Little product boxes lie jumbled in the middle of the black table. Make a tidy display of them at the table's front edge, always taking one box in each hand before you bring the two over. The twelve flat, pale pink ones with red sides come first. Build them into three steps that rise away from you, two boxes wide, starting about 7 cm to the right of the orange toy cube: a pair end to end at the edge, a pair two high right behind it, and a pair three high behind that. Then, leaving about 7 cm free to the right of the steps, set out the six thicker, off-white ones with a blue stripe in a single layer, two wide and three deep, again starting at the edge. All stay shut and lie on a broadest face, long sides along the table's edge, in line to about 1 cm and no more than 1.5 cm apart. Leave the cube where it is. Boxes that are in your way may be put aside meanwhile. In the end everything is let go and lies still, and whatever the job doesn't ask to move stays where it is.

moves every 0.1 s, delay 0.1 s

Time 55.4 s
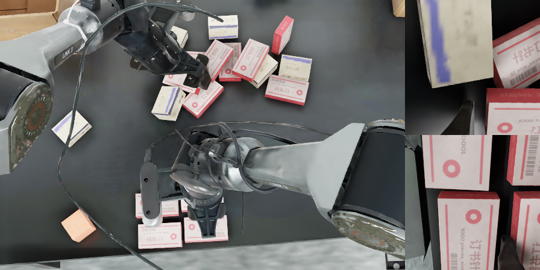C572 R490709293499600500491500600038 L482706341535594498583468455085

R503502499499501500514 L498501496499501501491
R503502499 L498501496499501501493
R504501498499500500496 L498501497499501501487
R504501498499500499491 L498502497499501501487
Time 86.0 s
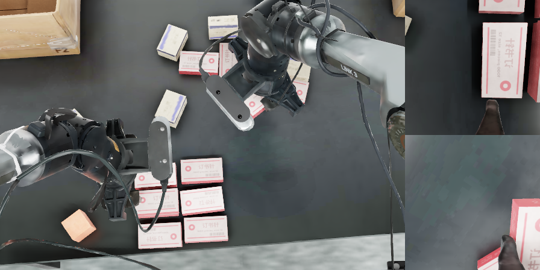C572 R515695327500600499441501581038 L459698299515599501506500400056

R505499442500527501500 L477481567504507498500
R481498442500528501500 L488482569503507498500
R458498450500524501500 L511483566503507498500
R449498457500521501500 L527484562502506498500
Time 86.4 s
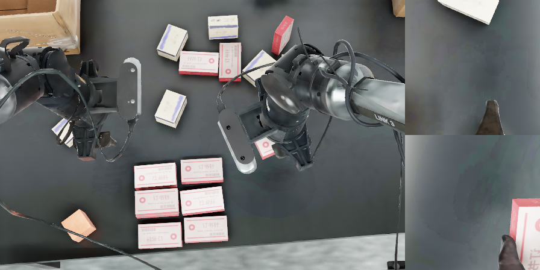C572 R516694311500600498464501593038 L453693319518598505500505400056

R450499467500516500500 L542485555502506499500
R453499475500513500500 L550485549502505500500
R460501480500510499500 L552487541501503500500
R467502482499508499500 L550489535501502500500
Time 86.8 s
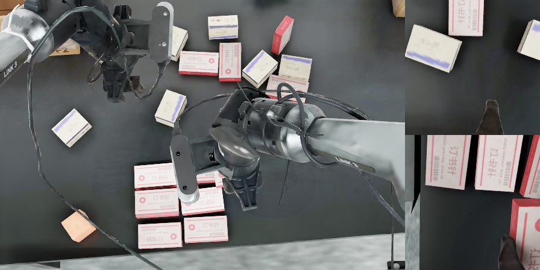C572 R498693299497600500483500599038 L469689341520598507494508401056

R472503485499506498500 L543492528
R475504487500505498500 L537495524500501501500
R480507488500504498500 L527502517
R484510490500503499500 L519508512500501501500
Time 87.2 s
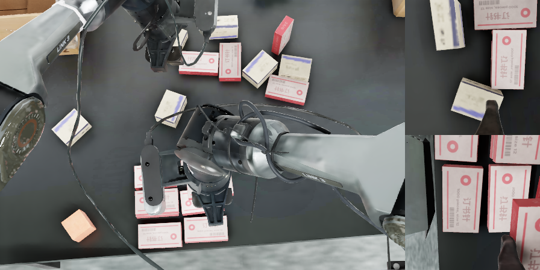C572 R490694294497600499490500600038 L482689350521598507492509401056

R492512493 L509506506
R496513496 L503501504
R498509499 L501496503
R499507499 L501494504
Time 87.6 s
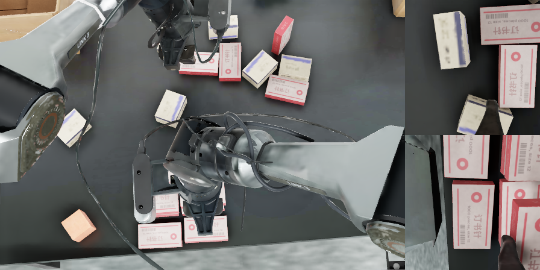C572 R489697293498600499492501600038 L485692350520598506491507401056

R500505499 L500494503
R500505499 L500494503
R500505499 L500496502
R500505499 L500496501
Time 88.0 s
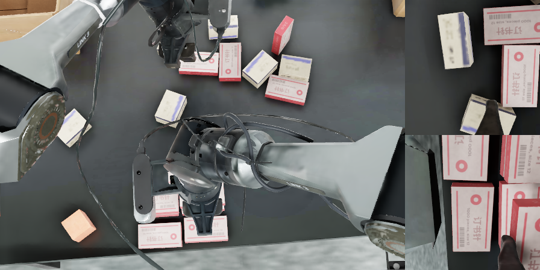C572 R489697293498600499492501600038 L485691351520598506491508401056

R500504499 L500497500
hold
hold
hold
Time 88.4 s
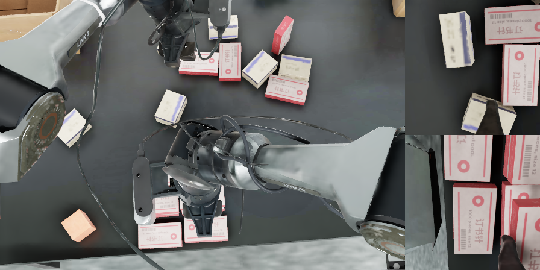C572 R489698292499600499491501600038 L485691351520598506491508401056

hold
R501507502 L500514498497500502500
R502513504500501500500 L500529495493500504500
R503516504 L501542495491500505500
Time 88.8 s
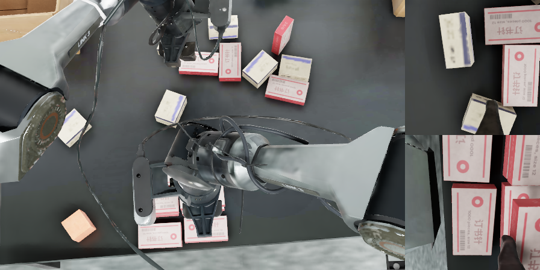C572 R488700292499600499491500600038 L485693351519598505491506401056

R502516503 L502548495490500505500
R502513503 L504543496494500503500
R501511503 L505535497497500501500
R501507501 L505526499
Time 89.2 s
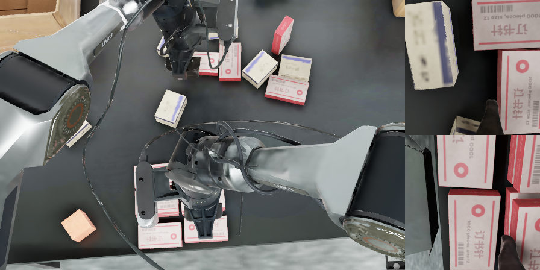C572 R489705292499600499491501600038 L485707349514599495491497400056

R500504500 L505521501
R501501500500500500514 L504511504502499499500
L503502506503499499500
R501500500500500500496 L502499505
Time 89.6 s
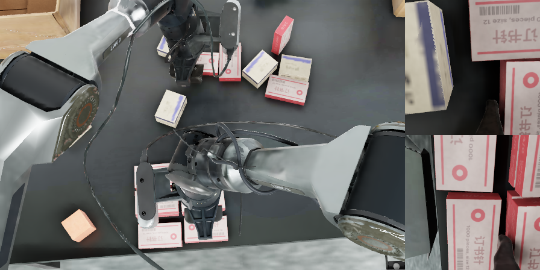C572 R489706292499600499492500600050 L486710349514599496491498400056

R501500501500500500491 L501500504
R500487500 L501500504501500499494
R498474499499501501500 L501500504501500499494
R509471507500503502515 L501500503501500499491
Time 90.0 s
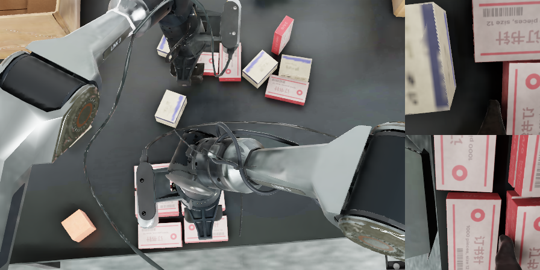C572 R489705292498600500492500600041 L487710350514599497491498400052

R520474515501504503515 L500501502501500499493
R540481528502507504507 L500501502501500499487
R555487536503509505500 L500502501501500500487
R561487544505512508500 L500502500500500500487
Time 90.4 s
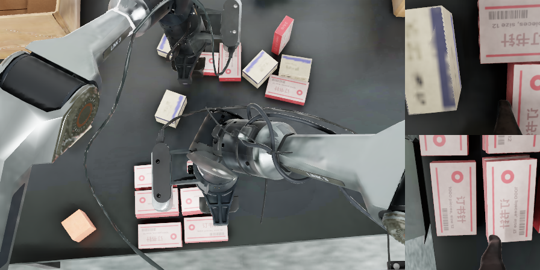C572 R500697300496600502499498600055 L487710350515599498491499400038

R560485548506513511500 L499501499500500500487
R556483552507515513500 L499501499500500500494
R554481555507517515500 L499502499500500500494
R548479560507519517500 L498489499500501501494
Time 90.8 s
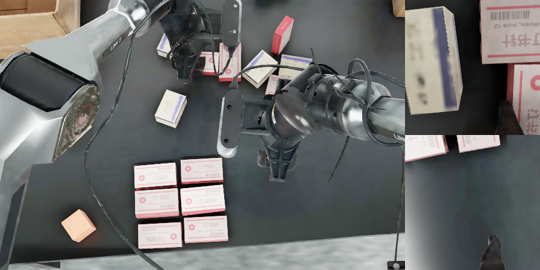C572 R518693314486599509514493599055 L487710350515599498491500400038

R543478563506520519500 L496475500501501501504
R531476568505520521500 L496468495
R521472575506521523500 L495464491499500501500
R509475571504518521500 L489473471499498500500
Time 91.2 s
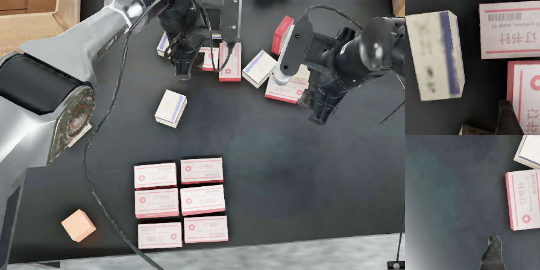C572 R534686339468592522542493590055 L487703350515599500490501400038

R502479563502515519500 L483483453498495500500
R494492545500509514500 L481490445499494500500
R491503531500505509500 L485491448500494499500
R492505516500502505500 L489491459501495498500
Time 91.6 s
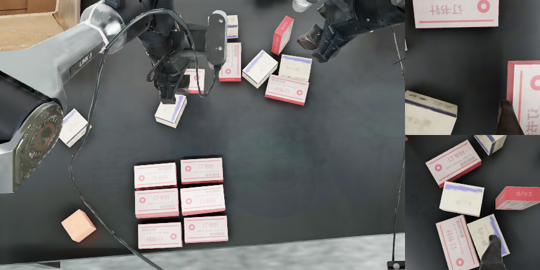C572 R535684356458586529555499583055 L479699333513599497495498400038

R495501508500501503500 L492491469501495498500
R496496505 L497493483501497498500
R496495504 L501494493
R497495504 L503495499
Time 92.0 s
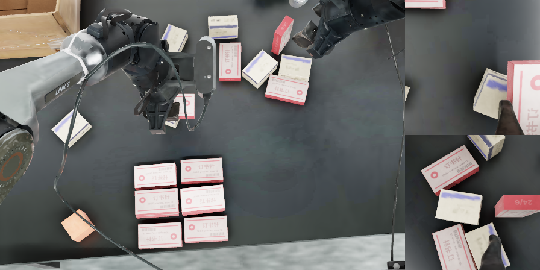C572 R534685357457586528556501583055 L477698325514599498497499400038

R497495504 L503496500
R497496503 L503496499
R498498502 L503496499
L502497499
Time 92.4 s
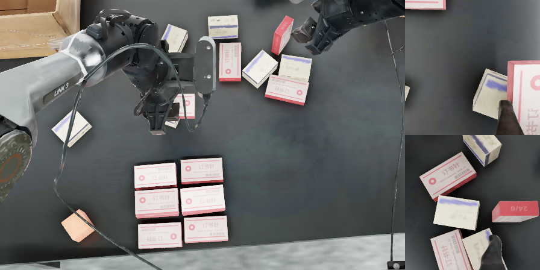C572 R533684358456585529556500583055 L477697325515599499498499400038

L502498500
hold
hold
hold
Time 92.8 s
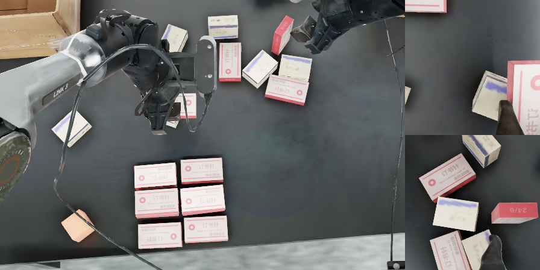C572 R533684358456585529556500583055 L478697325515599499498499400038

R496510498499499500500
R491520497499498500500
R489529501
R488533506501499500500
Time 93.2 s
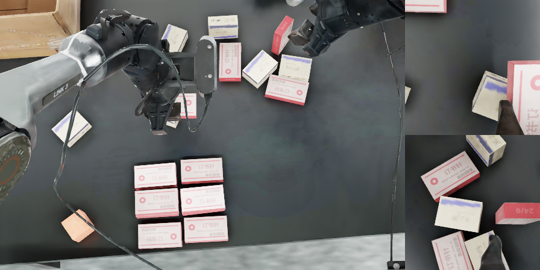C572 R531689358455585527555502584055 L478697325515599499498499400038

R489532508
R490527509
R491520509
R492515509
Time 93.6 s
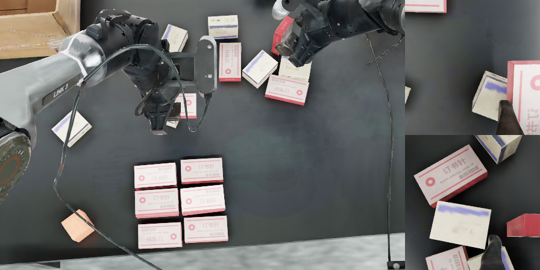C572 R528698359454585526554503584055 L478697325515599499498499400038

R494511508
R495509507
R499505506
R503502505501502499500
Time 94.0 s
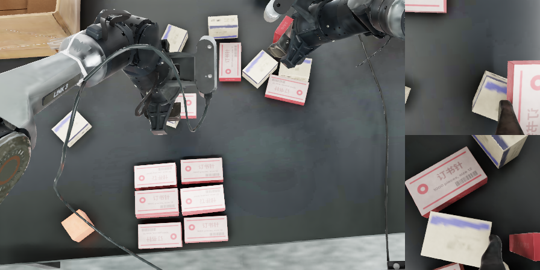C572 R526702361454585527554503584055 L478697325515599499498499400038

R504501504
R502500503
R502500502501501499494
R502500502501501500494
R502500502501501499491
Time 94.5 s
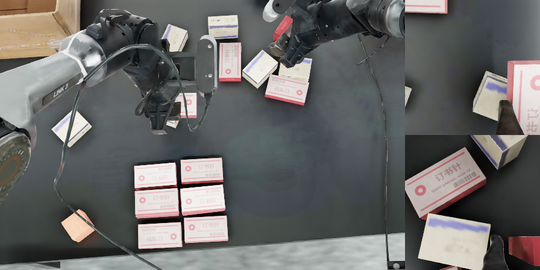C572 R526702361454585527554502584051 L478697325515599499498499400038

R502500502501501499494
R502500502501501499487
R501501501500500500487
R501501500500500500487
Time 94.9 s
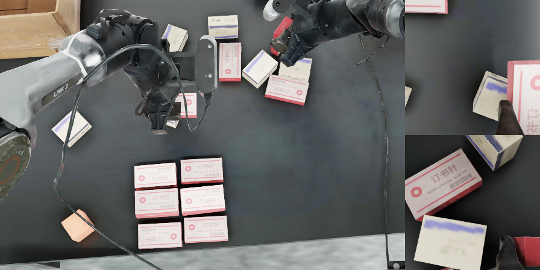C572 R526702362455585528555501583038 L478697325515599499498499400038

R500501499500500500487
R501501499500500500494
R500501499500500500494
R500489498500499500494
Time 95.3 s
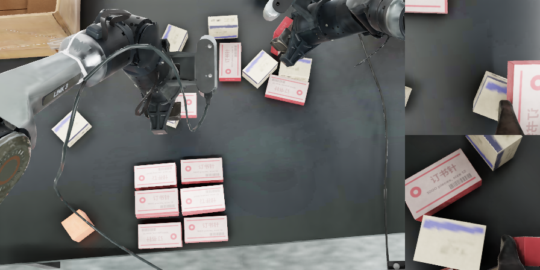C572 R526702362455585528555501584038 L478697325515599499498499400038

R499478497500498500504
R500470498
R500467498500500500500
R500470500
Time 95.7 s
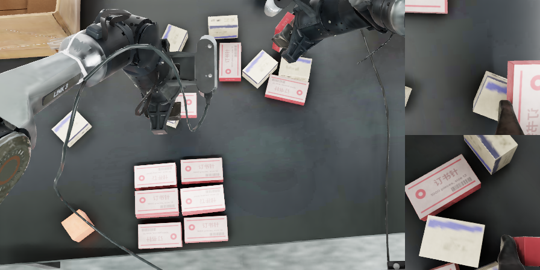C572 R526697362455585529555500584038 L478697325515599499498499400038

R500473501
R499481500
R499487500
R499492500
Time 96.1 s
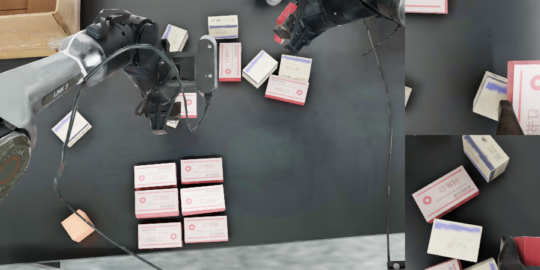C572 R526691362456585529555500583038 L478697325515599499498499400038

R499493500
R499493500
R499493500
R499494500
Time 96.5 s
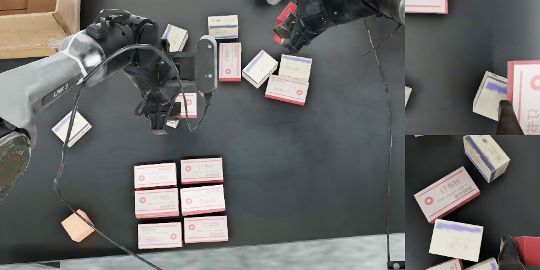C572 R526690362455585529555501583038 L478697325515599499498499400038

R500496501
hold
hold
hold
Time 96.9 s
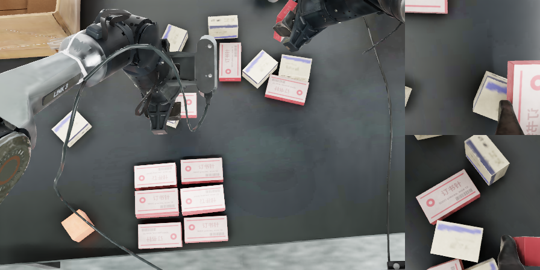C572 R526689362455585529555501584038 L478697325515599499498499400038

hold
R506500494499499496500
R511500488498498492500
R519502478495495486500
R524505469493493481500
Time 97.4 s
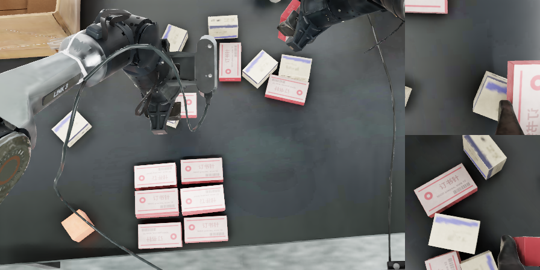C572 R529688360461588528554497584038 L478697325515599499498499400038

R528507462491490475500
R530507459489489472500
R532509458488488471500
R533510458487488471500
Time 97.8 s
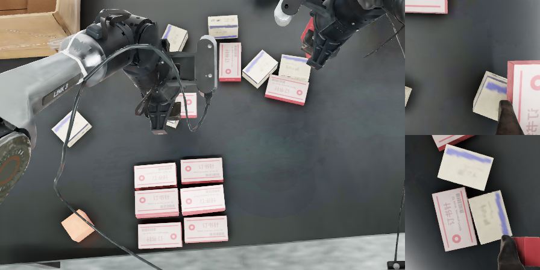C572 R537688351481597518543492590038 L478697325515599499498499400038

R533514459486488472500
R532518460485488472500
R527524466485489475500
R523530471486490478500
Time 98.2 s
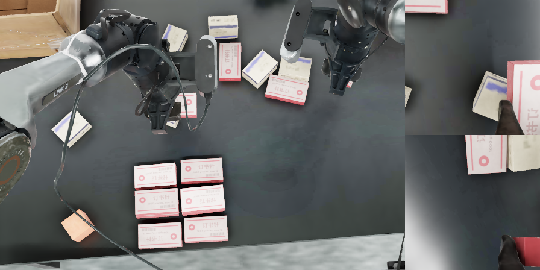C572 R547691339513599503527494596038 L478697325515599499498499400038

R515532479489492485500
R509531485492495490500
R504527490495497494500
R502524493497498497500
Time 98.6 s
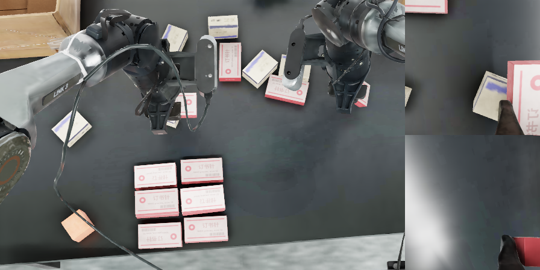C572 R550699335525597496520499598038 L478697325515599499498499400038

R500517495498498498500
R500512495
R500508495498499499514
R500507495498499500511
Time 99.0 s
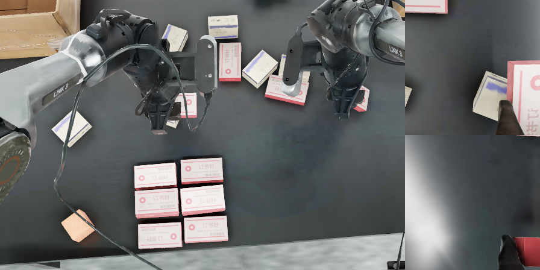C572 R551702335527596495520499598040 L478697325515599499498499400038

R500507495498499500506
R500507495
R498495495
R496483496499500501500
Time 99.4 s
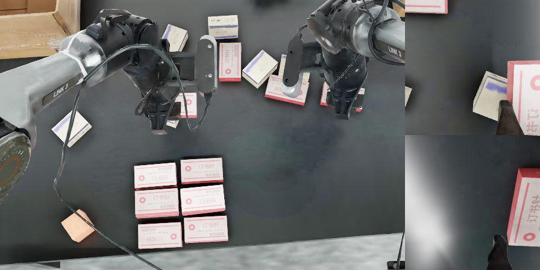C572 R551703334527596495520500598049 L478697325515599499498499400038

R498475498500500503500
R499472500501501506500
R498474501502500511507
R497477500503499516507
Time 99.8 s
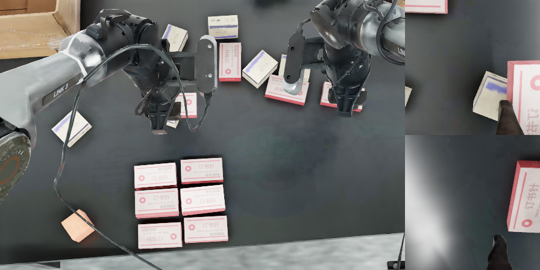C572 R550696334523597496519499598052 L478697325515599499498499400038

R496477499503499518500
R494478500504499519500
R494488502504500515500
R494499502503500511500
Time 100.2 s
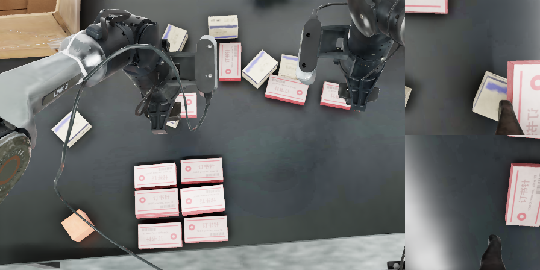C572 R549689334505600498519501598055 L478697325515599499498499400038

R496503502502500507500
R498502502501500504500
hold
hold
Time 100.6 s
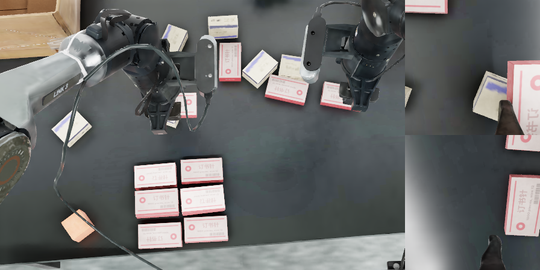C572 R548690334500600499518501598055 L478697325515599499498499400038

hold
R501510503
R502522504499501501500
R503533505
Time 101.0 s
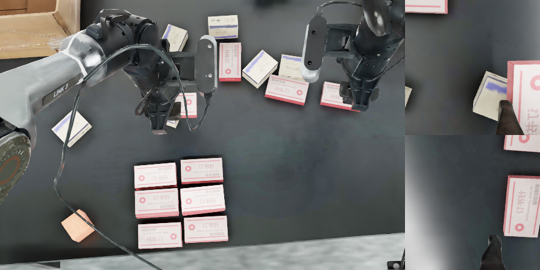C572 R549692335499600499519501598055 L478697325515599499498499400038

R503538505499502500500
R502535504
R501531503
R501525502
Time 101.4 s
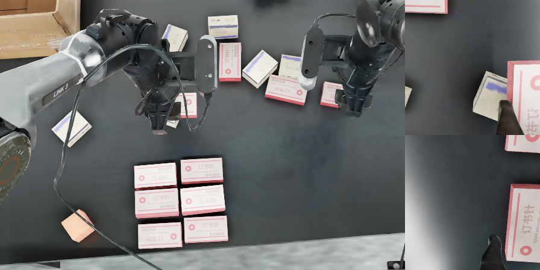C572 R549704336500600498519502598055 L478697325515599499498499400038

R501521501
R500516500
R500513499
R500506500501501500500
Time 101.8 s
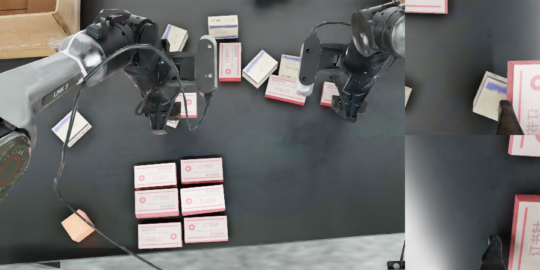C572 R549710336499600499520501598055 L478697325515599499498499400038

R500500502
R500498502501501501494
R500498501501501501494
R500499501501501500487
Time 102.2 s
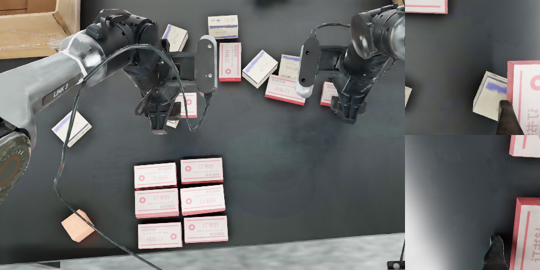C572 R550710336499600499520501598050 L478697325515599499498499400038

R500499501501500500487
R500499501500500500487
R500499500500500500487
R500499500500500500487
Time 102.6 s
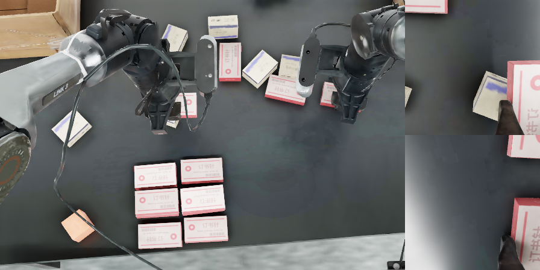C572 R549710336499600500520501598038 L478697325515599499498499400038

R500499500500500500494
R500488502501500500494
R499477503501500500494
R499473502501500500504
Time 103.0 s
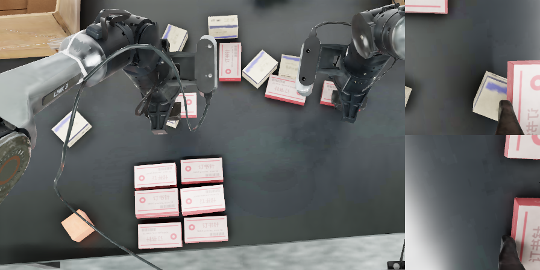C572 R549708337498600501520499598038 L478697325515599499498499400038

R500475499
R500478498
R500481498499500500500
R500487500
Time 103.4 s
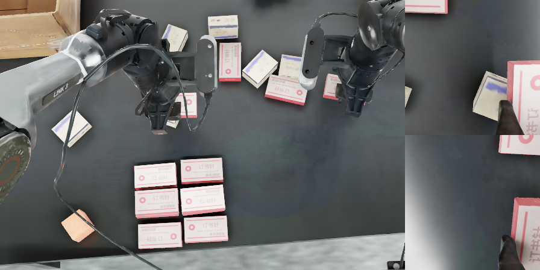C572 R549701336498600501520499598038 L478697325515599499498499400038

R500492501
R500495502
R500496502
R500496503
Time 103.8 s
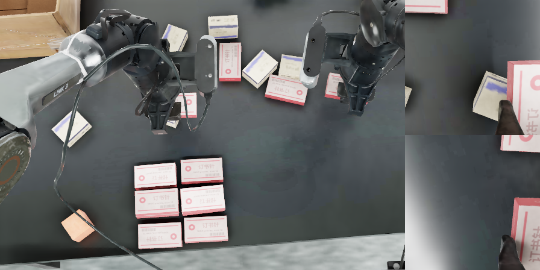C572 R550700336499600500520500598038 L478697325515599499498499400038

R500496503
R500497502
hold
hold
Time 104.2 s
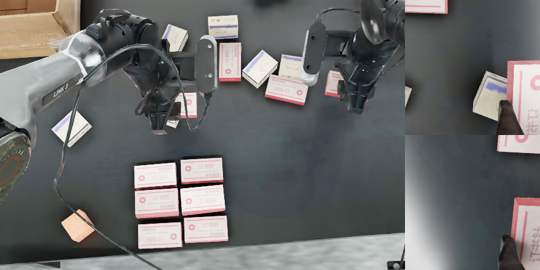C572 R549699336499600500520500598038 L478697325515599499498499400038

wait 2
R492500496500498500500 L496499490500499500500
R484500492500497500500 L492499481
R472500485500493500500 L486499463500497500500
R463501478499490500500 L482498452500495500500
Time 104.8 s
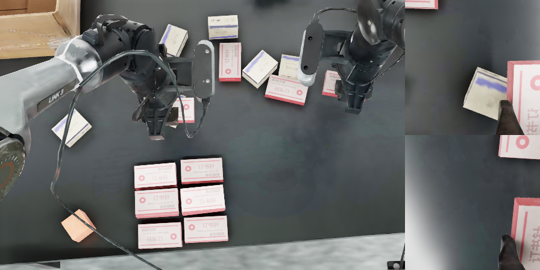C572 R547698336498600501519499598038 L476696322515599499499499400038

R456502471499487500500 L480499447500494500500
R451503467499485499500 L480500447500494500500
R453503468500485499500 L485507461500496500500
R458503471500487499500 L490514474
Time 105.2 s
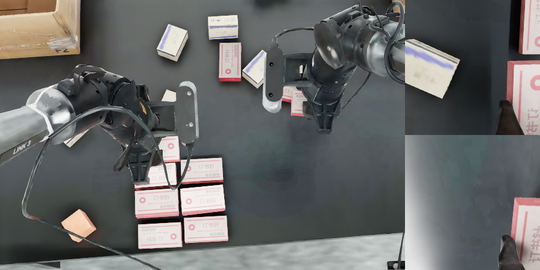C572 R530698326498600499501501600038 L470696303514599499504498400038

R468502477500490500500 L495512488
R476502481500493499500 L498507495
R487503489500496499500 L498503498
R494503494 L498502498
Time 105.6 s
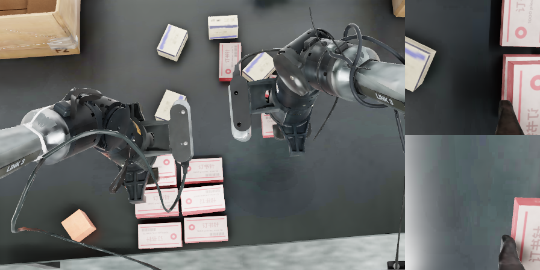C572 R520698319498600499493501600038 L469698301515599500506499400038

R498503497 L497503497
R500503498 L497503497
R500503499 L498502497
R500503499
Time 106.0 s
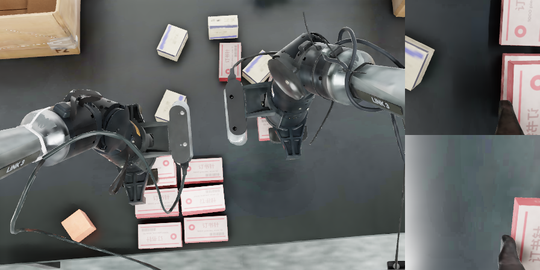C572 R520698319499600499492501600038 L469699300515599500506499400038

R500503499
R500502499
R501502498
R501502498
